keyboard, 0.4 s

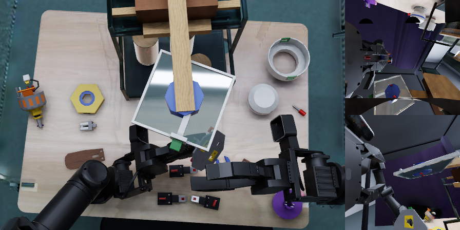R 47 803 43, -96 -28 -3, -27 95 -18, 83. L 72 982 138, 84 -47 26, -51 -84 15, 18. Camera 1206, 0 98 20, 100 0 0

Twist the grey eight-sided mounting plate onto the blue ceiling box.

R> x1 L> a19 r23 w14 k9 q5 l13 x15
